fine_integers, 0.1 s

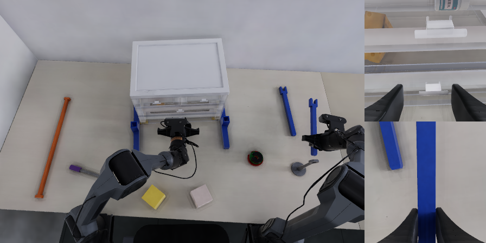R 332 -501 81, 26 3 -96, -13 -99 -7, 16. L 416 28 47, 87 4 -49, 5 -100 1, 47. Camera 10 -6 937, 41 2 -91, 5 -100 0
33190,-50098,8086,-30590,2181,-4085,1593,41577,2847,4724,-26953,-758,-15793,4661

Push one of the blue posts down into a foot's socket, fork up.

32949,-46581,9996,-30199,865,-4755,0,39742,2364,5578,-27094,-557,-15784,4784
